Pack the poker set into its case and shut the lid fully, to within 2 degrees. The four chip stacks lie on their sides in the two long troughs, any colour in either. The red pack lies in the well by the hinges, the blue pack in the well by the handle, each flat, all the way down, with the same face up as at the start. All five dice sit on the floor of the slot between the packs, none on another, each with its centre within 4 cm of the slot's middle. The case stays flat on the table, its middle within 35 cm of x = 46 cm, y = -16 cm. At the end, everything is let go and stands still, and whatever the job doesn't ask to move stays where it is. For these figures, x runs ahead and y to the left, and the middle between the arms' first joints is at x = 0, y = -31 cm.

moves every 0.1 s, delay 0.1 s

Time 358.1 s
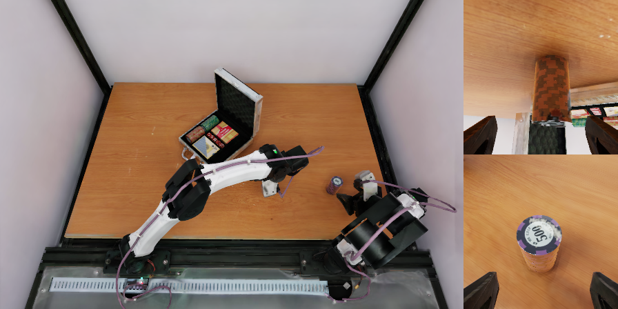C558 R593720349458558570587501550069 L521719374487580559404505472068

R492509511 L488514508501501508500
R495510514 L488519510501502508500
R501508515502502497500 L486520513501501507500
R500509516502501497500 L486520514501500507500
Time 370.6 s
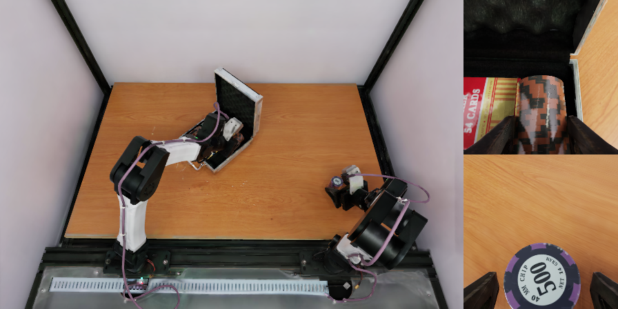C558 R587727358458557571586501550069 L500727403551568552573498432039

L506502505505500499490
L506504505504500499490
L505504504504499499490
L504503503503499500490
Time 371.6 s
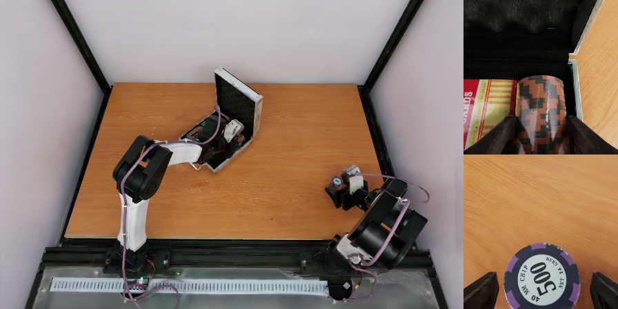C558 R587727358458557571586501550069 L501728404552567553573498431039

L502499504503499500490
L501499503
L501498502
L501499502
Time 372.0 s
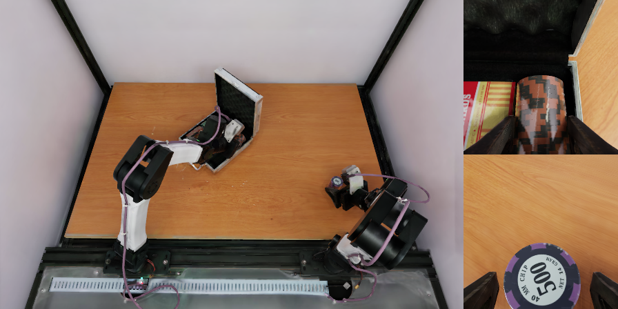C558 R587727358458557571586501550069 L501729404552566553573498431039

L500499502
L500498502
L500498502
L500498502
L500499502
L500499502
L500498502
L500498502
L500499502
L501498502
L501498502
L500498502
L500498502
R500500500500500500460 L500498502502499500514
R500501500500500500460 L500498502502499500507
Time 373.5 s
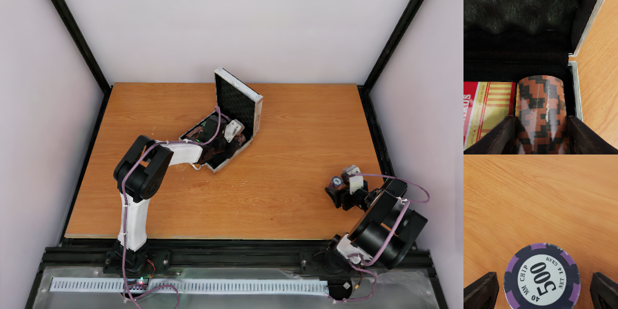C558 R587727358458557571586501550062 L501729404552566554573498431040

R500501500500500500473 L500499502502499500505
R500500500500500500489 L499503498
R500500500500500500489 L498506496497500502500
R500500500500500500489 L497508494497500503500
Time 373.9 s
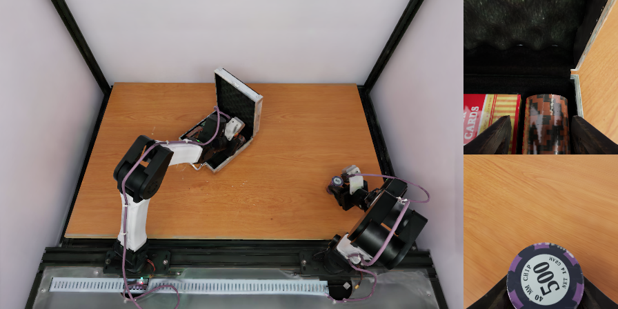C558 R587727358458557571586501550040 L502726406553562557573500432046

L497508494496500503500
R497484500500500499490 L492492492496500503500
R494468500500499498490 L488475489496500503500
R486463502501497494490 L476467486496496503500
R479463505503493491490 L466461485497492503500
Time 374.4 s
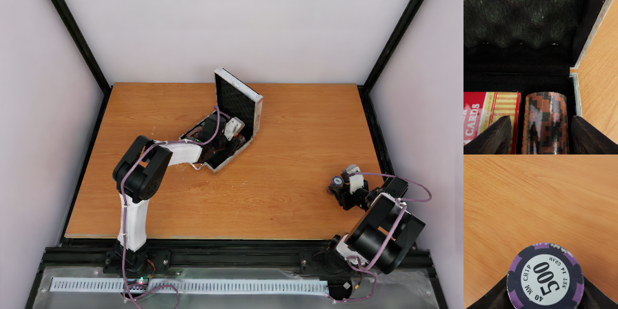C558 R587724357460559570587500550040 L502724405553563557573500432046

R473472504503492490490 L457465486497489503500
R480484501500495493490 L460486487494490504500
R481486503501496492490 L456501487492489505500
R480486505502495490490 L452508485491488505500
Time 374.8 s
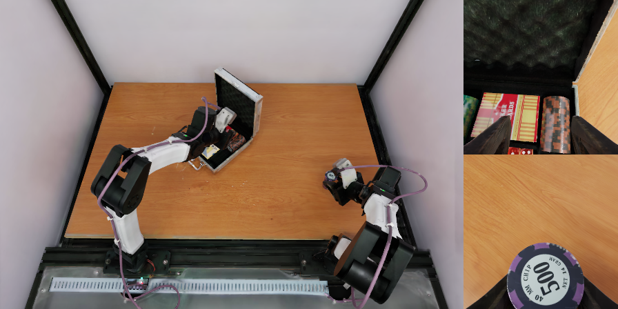C558 R579717358459562567581491558040 L494709404551559563578501437046

R475484508504493487490 L445507482491487505500
R482485508504495489490 L454502486493489504500
R484486509505497489490 L455497488495489503500
R484487510505497488490 L455501488495489503500
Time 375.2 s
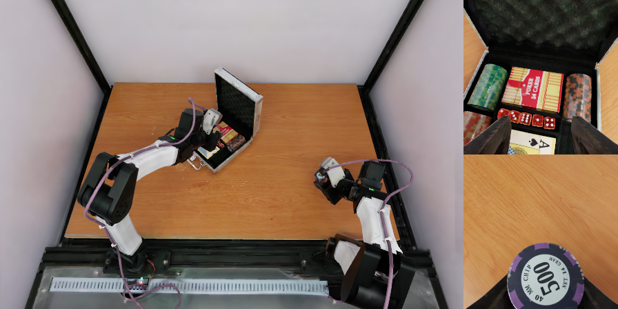C558 R571716357460567563574483565040 L482708402543561567584500445046

R477485512506495486490 L448506485493487503500
R483483512508497489490 L456507487493489503500
R485482515509498488490 L456504490494489503500
R485481518510498487490 L455504491494489503500
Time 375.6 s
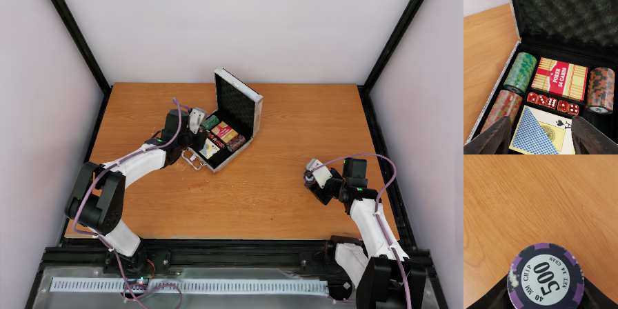C558 R563717356462572558565477572040 L470705401536560571589500454046

R478480519511496485490 L448506490493488503500
R472478522512494484490 L444504492493487503500
R472478524512495484490 L446503493493487503500
R476478526513497486490 L454505492492489503500
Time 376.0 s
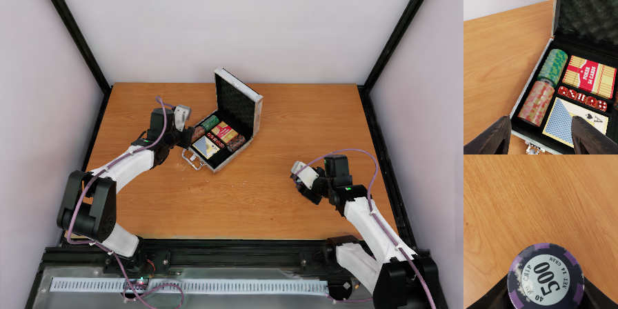C558 R554717356467577554552468579040 L456702402527560575594500465046

R473477528514497485490 L455507493492489503500
R469476531515496484490 L454506494492489502500
R473475530515497488490 L463505494493491502500
R470475532515496488490 L464501496493492502500
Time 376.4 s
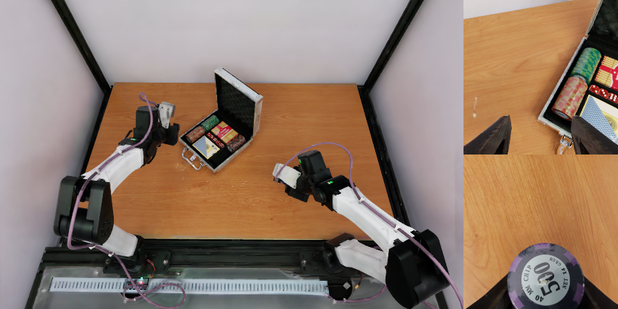C558 R545718357474582551534459584040 L443702403518561577597500477046

R469475532515496487490 L467498498494492502500
R473475530515497489490 L473496498495494501500
R467476529514494488490 L474496499496494501500
R468478528514493486490 L477499499495495501500
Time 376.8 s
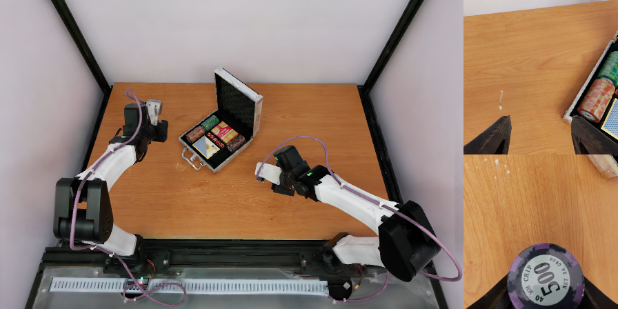C558 R535716361481583552521452585040 L433701405511562578599500485046

R473478527513495488490 L481500498495496501500
R468480527512493487490 L481500499495496501500
R469480527512493485490 L483503498494496501500
R475481525511494487490 L487506497493497501500
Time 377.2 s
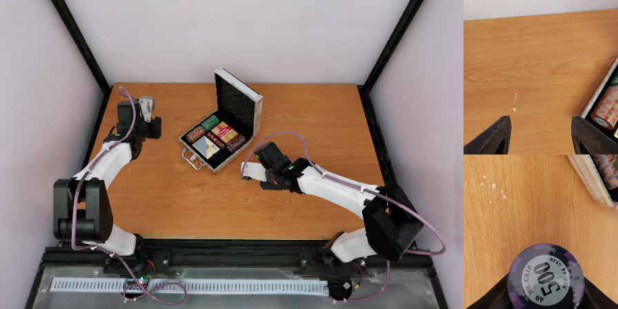C558 R526715366486583554505447584040 L428698406507561579600500490046

R470482525511492486490 L487507497493497501500
R471482525511491484490 L487509497493497501500
R477482524511494486490 L489510496493498501500
R472482526511492484490 L490510495493498501500
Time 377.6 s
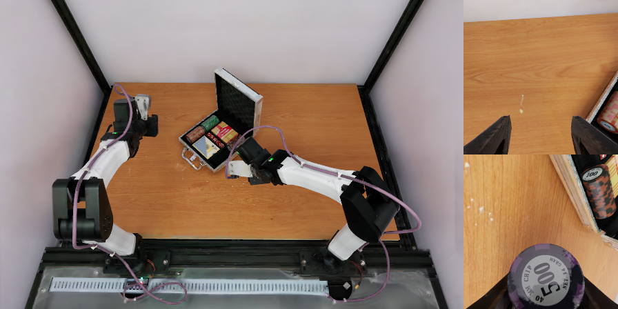C558 R515715371492583555489445582040 L425697407505561579600500493046

R473482526510491482490 L492509495493499501500
R478482524510493485490 L494509495493499501500
R474482526510492484490 L495509495493499501500
R475483525510491481490 L495509495493500501500
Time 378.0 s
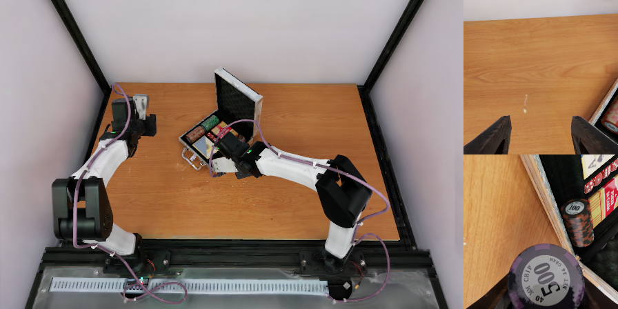C558 R505714376497582557472445579040 L424697408505561579600500494046

R480482524510493484490 L496510494493500501500
R478483524510492484490 L496510494493500501500
R483484519509493484490 L496510494493500501500
R482482522509493484490 L496510494493500501500
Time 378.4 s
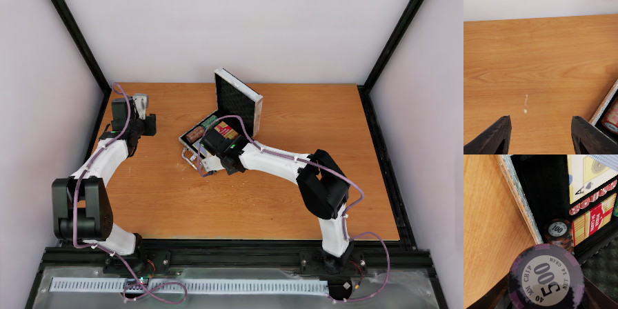C558 R497714381502581558457448574040 L424697408504561579600500494046

R486483518510495488490 L496510494493500501500
R491485514509495488490 L496510494494500501500
R494485512509496488490 L496510494494500501500
R492484514509497489490 L497509495494500501500
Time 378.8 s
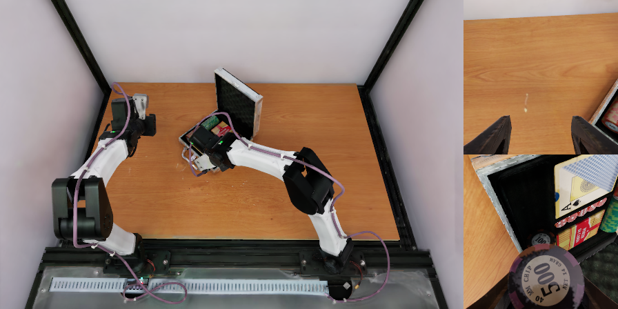C558 R492715385506580560447452570040 L424697407504562579600500494046

R492484513509498491490 L498509495494500501500
R494485511509498492490 L498509495494500501500
R496484511509498492490 L498508495495500501500
R496484512509498493490 L498508495495500501500
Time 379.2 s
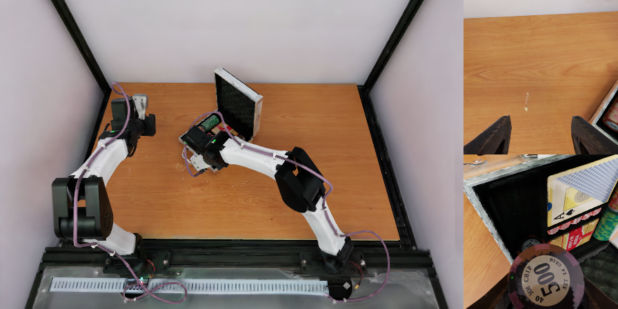C558 R488716387508579561441455567040 L423697407504562578600500494046

R494483512509498493490 L498507495495500501500
R496482510509499494490 L498507495495500501500
R499482508509500495490 L498507495495500501500
R501482506509501496490 L498507495495500501500
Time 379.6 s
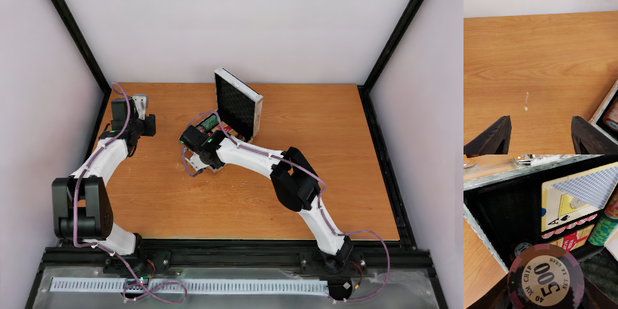C558 R486717389510578561437457565040 L423698407504562578600500494046

R502481507509502497490 L498507495495500501500
R502481507509502498490 L498507496496500501500
R501481507508502498490 L498506496496500501500
R501481507508502498490 L498506496497500501500
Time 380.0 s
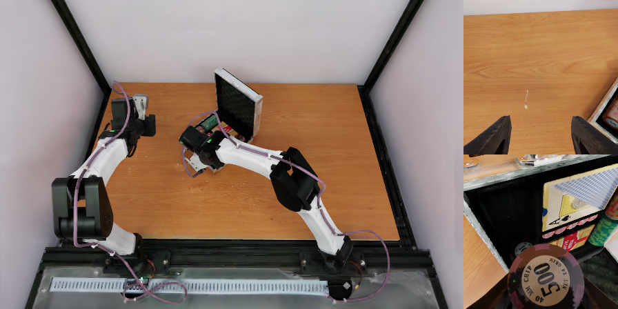C558 R486717388510578562436458564040 L423698407504563577600500494046

R501481507508502498490 L498506497497500501500
R501482507509502498490 L498505497497500501500
R501483507509501498490 L498505497497500501500
R501483507509501498490 L499505497497500501500
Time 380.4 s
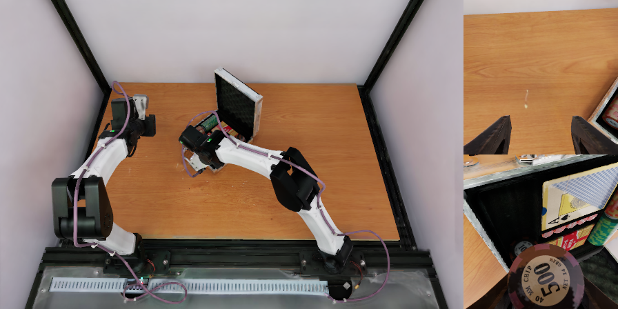C558 R486716388510578562436458564040 L423698407504564577600500494046

R501483507509502498490 L499505497497500501500
R501483507509502498490 L499505497497500501500
R501483507509502499490 L499505497497500501500
R501483507509502498490 L499505497497501501500
R501483507509502498490 L499505497
R501483507509502498490 L499504498
R501483507508502499490 L499502499
R501483507508502499490 L499502499
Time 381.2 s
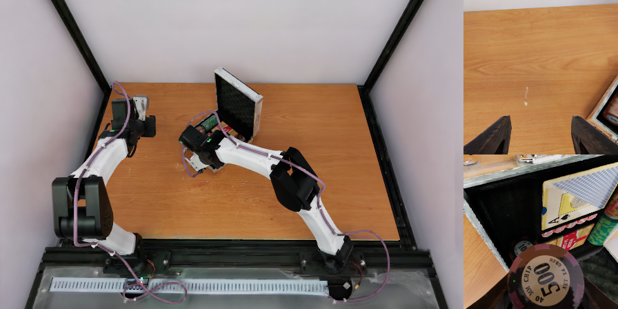C558 R486716389511578562436458564040 L423699406504565576600501494046

R501483507508502499490 L498502499
R500484506508501499490 L498501499
R500484506508501499490 L498501499
R500484506507501499490 L498501499
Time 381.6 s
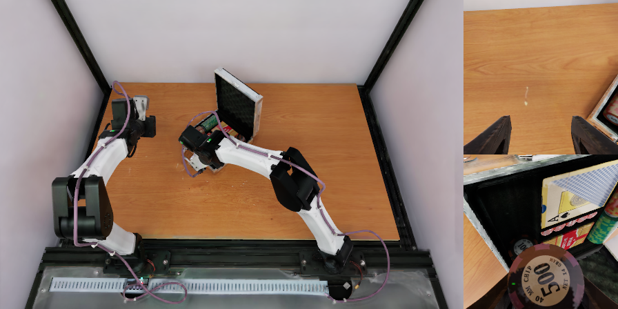C558 R487716389511577562436458564040 L423699406504565576600501494046

R500484506507502499490 L498501499
R500484506507502500490 L498501499
R500484506507502499490
R501485506507501499490
R501486506507501499490
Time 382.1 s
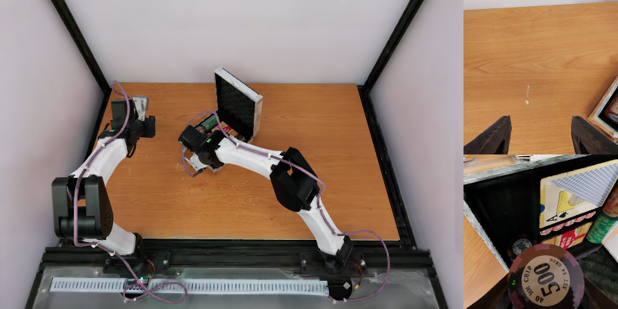C558 R486716389511577563436458564040 L423699406504565575600501494046

R501486506507501499490
R501486506507502499490
R501490506507502499490
R501495505507503499490
R501499505507503499490
R501503505507504499490
R501506505507504500490
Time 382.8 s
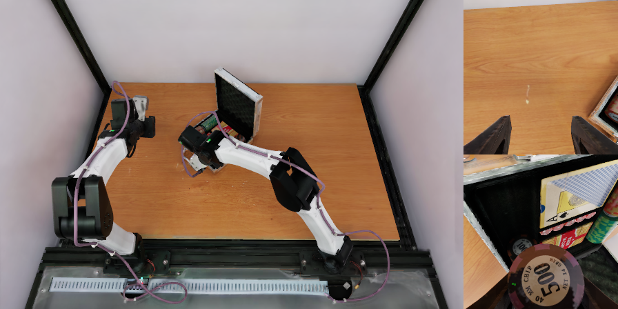C558 R486716389511577563436458564040 L423699406504566575600501494046

R502509505507504500490
R502510504507504499490
R502510505507504499490
R501509505507504500490
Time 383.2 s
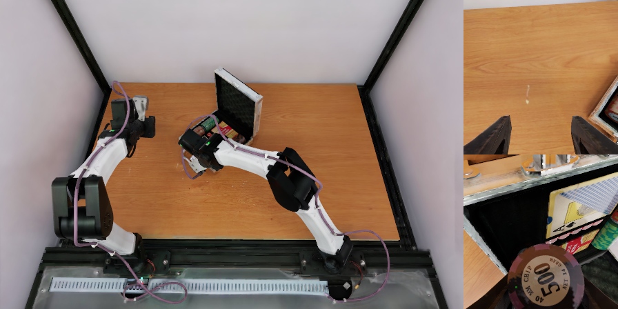C558 R486720389512577563436458564040 L423699406504566575600501494046

R502509505507503500490
R502507505507503500490
R502506505507503500490
R502504506507503500490
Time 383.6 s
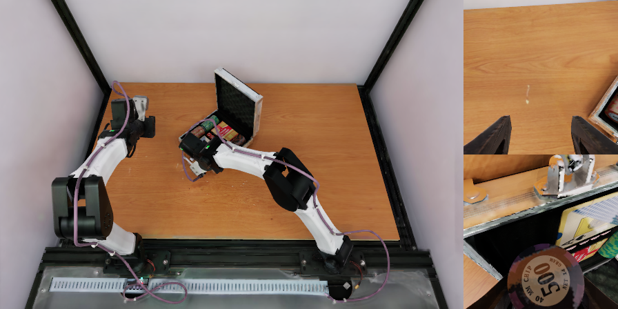C558 R486724388512577563436458565040 L423699406504566575600501494046

R502504505507503500490
R502505505507503500490
R503505505507503500490
R503502505506503499490
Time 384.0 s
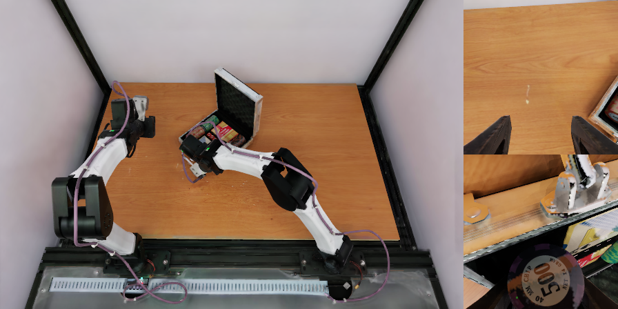C558 R486727389512577563436457564040 L423699406504566575600501494046

R503499505506503499490
R504498504506503499490
R504498503506503499490
R504498503505503499490
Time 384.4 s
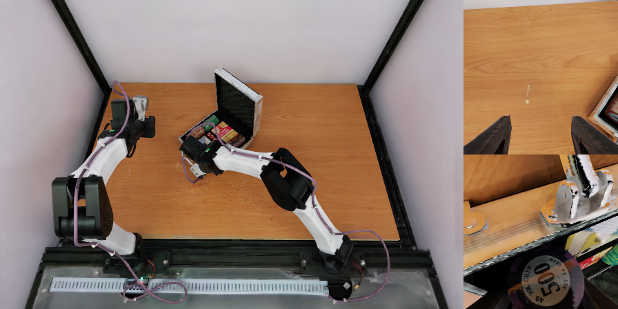C558 R486728389512576563437456564040 L423699406504566575600501494046

R504498503505503499490
R504498503505503499490
R504498503505503499490
R504498503505503499490
R504498503505502499490
R503498502504502499490
R502499501
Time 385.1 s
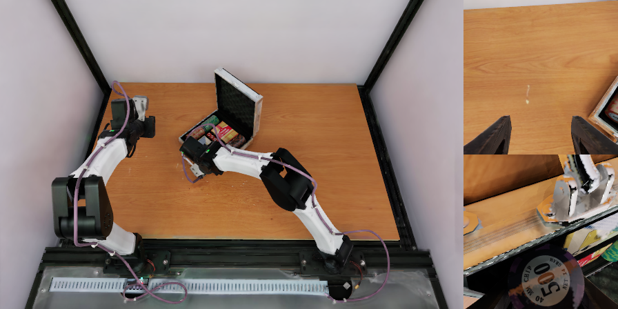C558 R486728390513574566438454564040 L423699406504566575600501494046

R502498500
R502499500
R502499500
R502499500
R502499500
R502499500
hold
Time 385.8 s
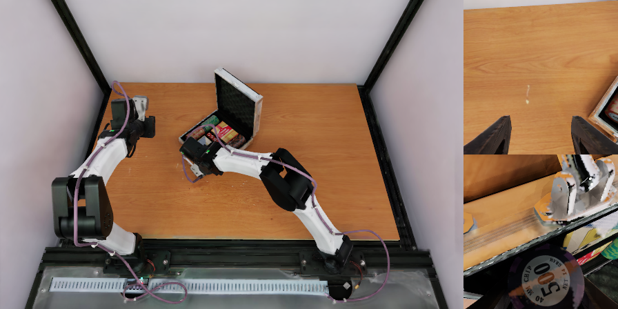C558 R486728390513574566438454564040 L423699406504566575600501494046

hold
hold
hold
hold
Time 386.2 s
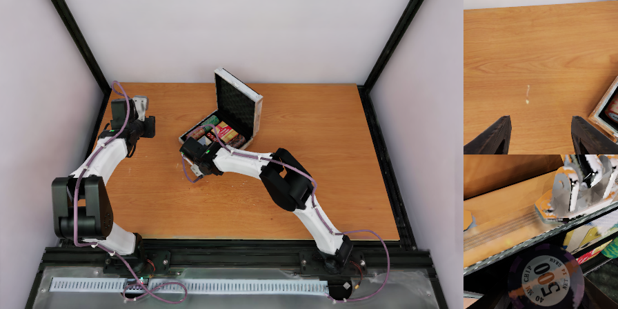C558 R487727390514573567438454564040 L423699406504566575600501494046

R500500499500499499514
R500499499500499499507
R500500499500500499505
R503503497497499499500
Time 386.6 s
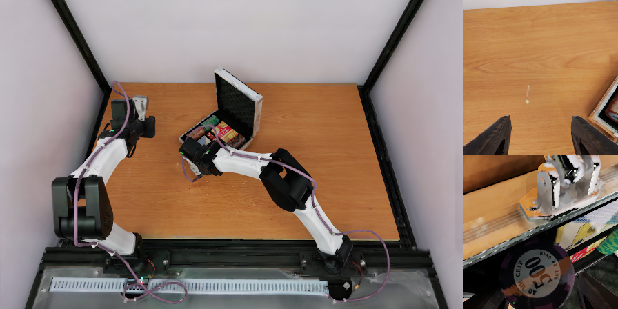C558 R486727391514571569439452563048 L423699406504566575600501494046

R502503497497499499500
R501503498497499500500
R501502498497499500500
R506488496497499500500
R511474494497499500500
R511473494497499500500
R524468495498504502500
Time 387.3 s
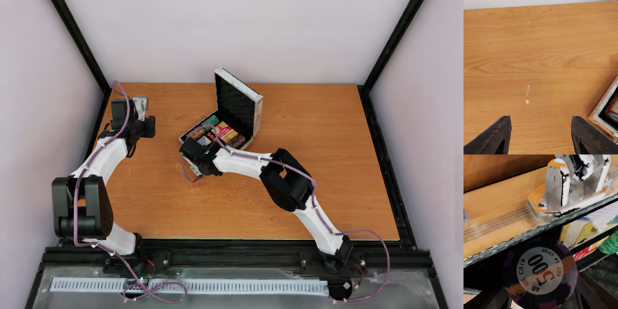C558 R487726390515572568438453563046 L423699406504566575600501494046

R534467499499509506500
R543469500499513508500
R551474502499516509500 L512498499502499499505
R554479504499517509500 L524496498503498499505
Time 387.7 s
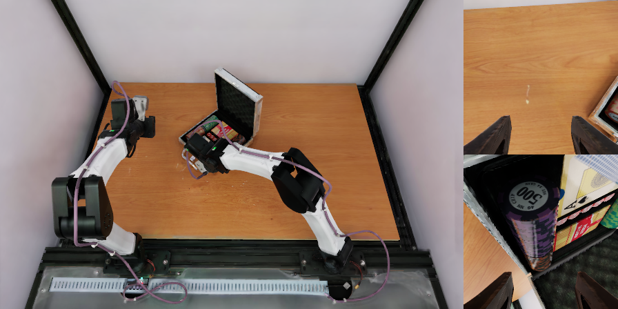C558 R494718389517571568444450566046 L423699406504566575600501494046

R553483502498517509500 L533494498505497498500
R550485501498517510500 L542491496507497498513
R549485501498517510500 L542490495508495497513
R549487500498516510500 L541488493509493497509
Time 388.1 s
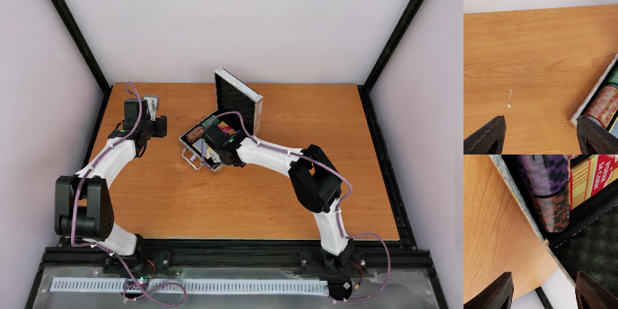C558 R509713391523571566459445573046 L433699406506564577600500492058

R536490498498512509500 L528488495508493497500
R536492498498512509500 L527488495508492497513
R536492498497512510500 L528488495508491497513
R543492498497514511500 L535487494509491497508
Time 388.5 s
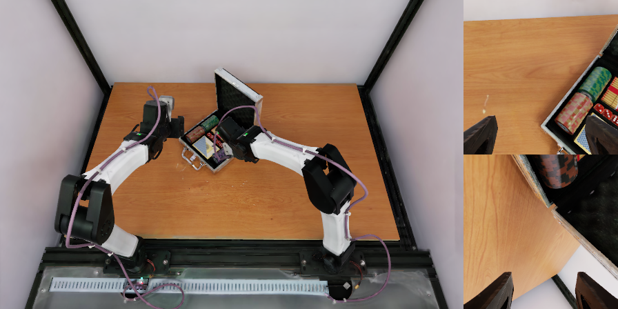C558 R520710392528571564473442577046 L445696405505560580600499495071

R535493498497511510500 L530489495508494497500
R534493497497511511500 L528490497508493497508
R533495496497511511500 L528490499508491497508
R539497496496512512500 L536490498509491497506
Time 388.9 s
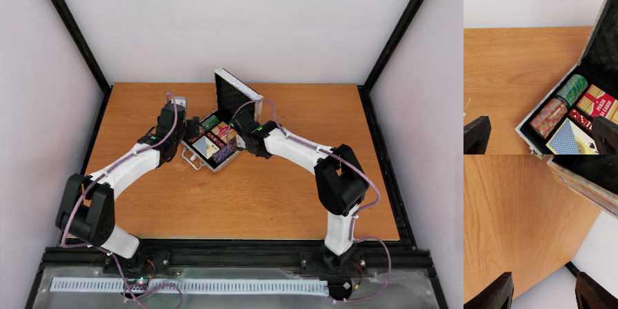C558 R532707394533571562487439578046 L456694404504555584600498497080

R532497497496510511500 L532490499508493497500
R533496497497510511500 L530487500509493497500
R531496496497510512500 L529485501509491497500
R538497496497512513500 L536484500510491496500
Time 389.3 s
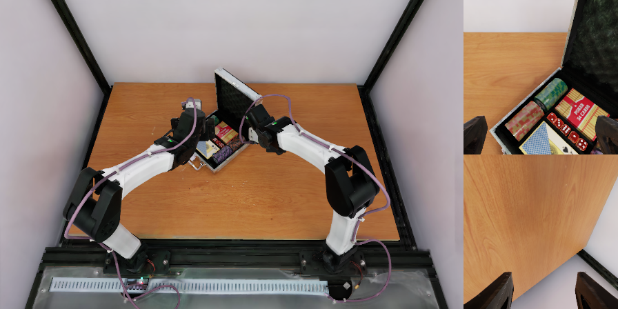C558 R543706395536572559500437578046 L468693403502551586600497499083

R531497496497510512500 L531487498508493497500
R531497496497510512500 L530488498508493497500
R530498495497510512500 L529487499509492497500
R536499496497512513500 L536486499510491496500
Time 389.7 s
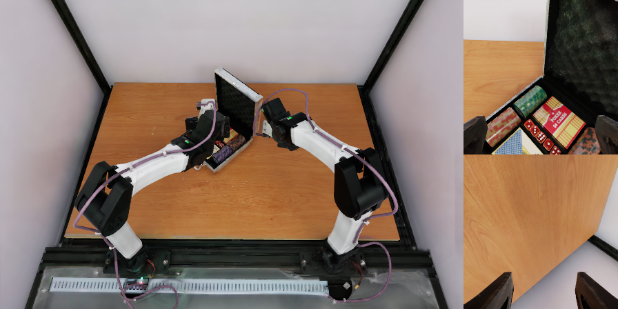C558 R555704397539574555515436576046 L480689403500544590600495502083

R530500495497510512500 L530490497508493497500
R530499495497510512500 L530490496508493497500
R529498495498510513500 L529488498508492497500
R535497496498512514500 L536486498510492496500
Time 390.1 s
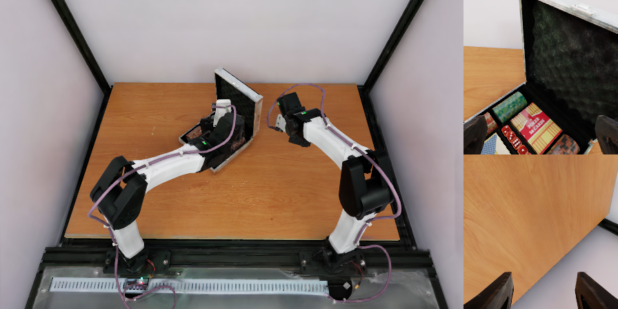C558 R565703398542576550527437573046 L491688403499540592600493504083

R528496496499509512500 L530489496508493497500
R527493497500509513500 L529492494507493497500
R525491500501509514500 L529490496507492497500
R532489501501511515500 L536488498509492497500
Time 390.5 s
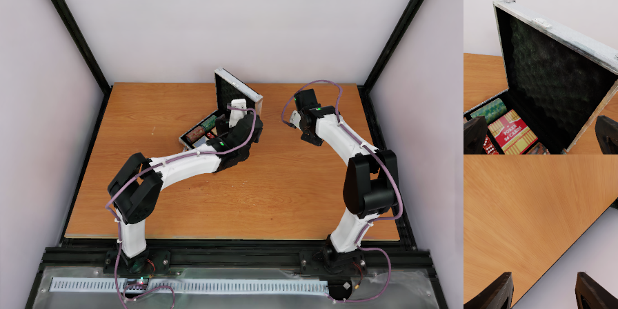C558 R576704398544578544539439569046 L503685403498533594599490506083

R526489502502509513500 L527494495506494499500
R526489503502510513500 L523499494505494500500
R524492503502509514500 L517498497505494500500
R527492504502510514500 L518494500505494499500
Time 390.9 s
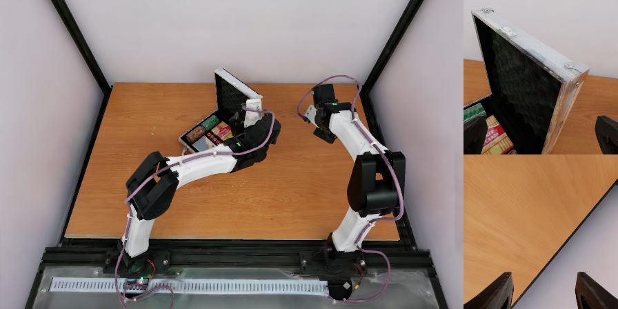C558 R587701398544580540551440562046 L513683403496528596599487507083

R525495504501509513500 L514497500504494500500
R519500503499507512500 L510499496503496500500
R511504503498505512500 L506501494502496501500
R510505503498504512500 L503502494501497501500
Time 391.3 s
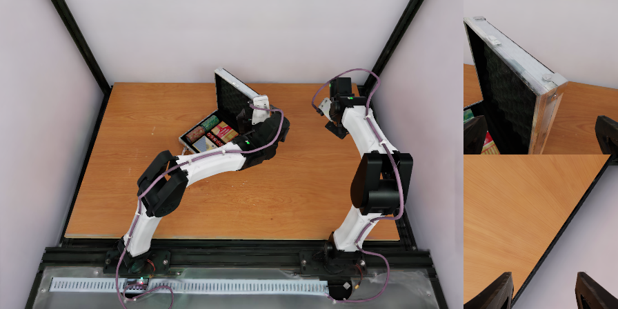C558 R597698400544581538560441554046 L518681405494524597598485510083

R509504502499504511500 L503501495501497501500
R507503502499503510500 L503502495501497501500
R505503502500502510500 L503503494501497501500
R504503503500502510500 L503504494501497501500
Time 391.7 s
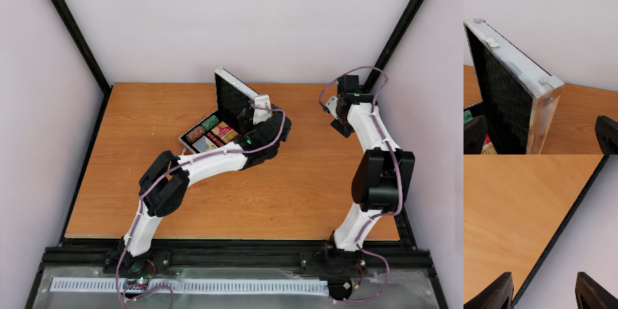C558 R601698400544582536565443551046 L519680405493523597598485511083

R505503502500502510500 L503504494
R505502503500502509500 L503503494
R502502503500501509500 L502502494
R499503503499500508500 L502502494
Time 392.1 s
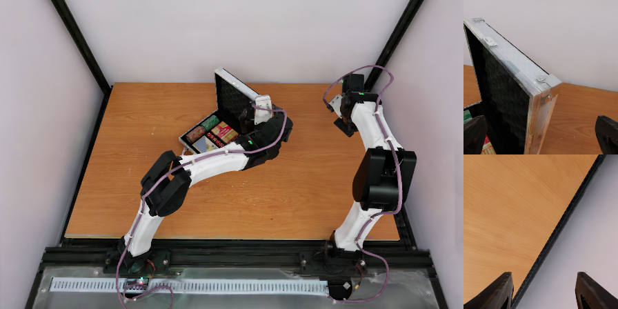C558 R604698400543583535568444548046 L519681405493523597598485511083

R497504502499500508500 L501503494
R496504502499499508500 L501503494
R496504502499499508500 L501504494
R496503502500499508500 L501504493
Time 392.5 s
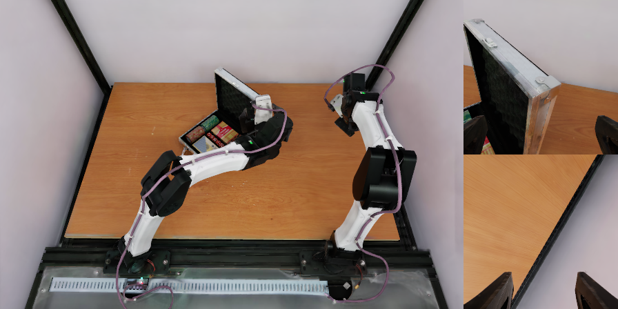C558 R604698400543583534568445548046 L519680406492523597598485511083

R496503502500499508500 L501504493
R496503502500499507500 L501504494
R497503502500499507500 L501504494
R497503502500499507500 L501504494
R497503502500499507500 L501504494
R497503502500499507500 L501504494
R497503502500499507500 L501504494
R497503502500499507500 L500503496
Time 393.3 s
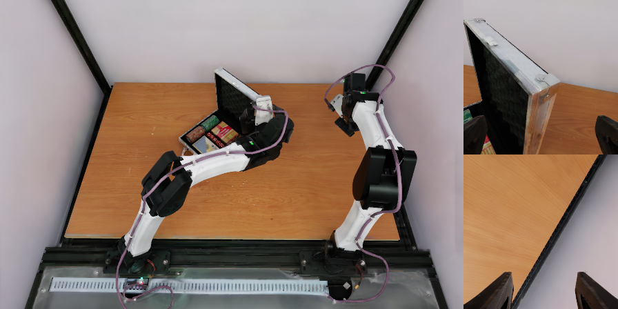C558 R604698400542584534569446548046 L520681405492522597598485512083

R496502502499499506500 L499502498
R496502501499499504500 L498501500
R496501501 L498501500
R497502500 L498501500
